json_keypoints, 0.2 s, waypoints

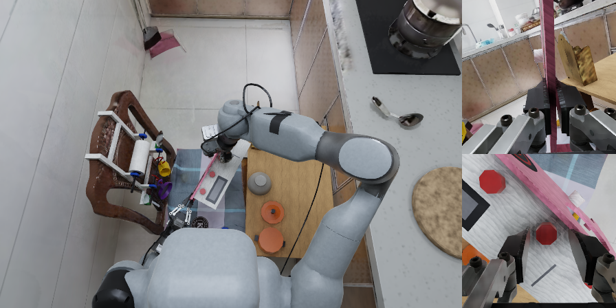R 453 19 440, 8 13 -99, 94 32 12, 39. L 343 127 298, 92 -40 3, -38 -89 -27, 6. Camera 28 -34 1420, 41 2 -91, 5 -100 1
{"right": {"points": [443.2, 3.3, 559.0, 424.8, 9.9, 436.9, 480.4, 29.1, 444.0]}, "left": {"points": [232.9, 175.2, 293.5, 337.9, 115.8, 294.1, 347.7, 138.9, 301.0]}}

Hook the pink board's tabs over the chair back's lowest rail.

{"right": {"points": [440.8, -2.1, 577.6, 421.6, 4.3, 455.5, 478.2, 23.6, 462.5]}, "left": {"points": [229.9, 174.3, 287.5, 337.1, 119.4, 287.5, 344.2, 136.9, 294.1]}}
